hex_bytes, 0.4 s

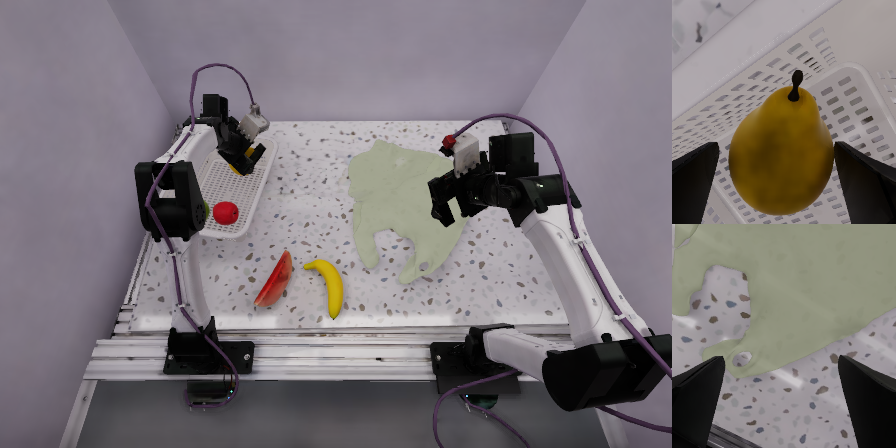R 252 622 412, -31 75 59, 84 -7 53, 87. L -287 789 678, 21 83 51, 71 23 -67, 87. Camera 850, 0 87 50, 100 0 0

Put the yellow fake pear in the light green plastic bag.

8008008008008008000008018047FC8037F07FD000
